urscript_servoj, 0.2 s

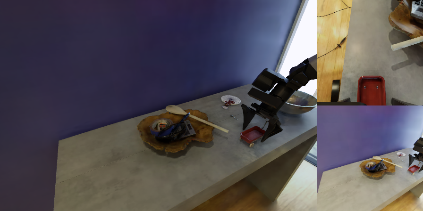R joints 24 121 73 -20 -34 -57, 365 231 42, 5 64 -77, 100 -5 2, 74. Camera 149 768 456, 74 -42 -52, -50 -86 -2
servoj([0.4145, 2.1201, 1.2674, -0.3491, -0.5972, -1.0003])
rq_move(0)

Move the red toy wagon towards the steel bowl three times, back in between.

servoj([0.4147, 2.1352, 1.2572, -0.3195, -0.5965, -0.9997])
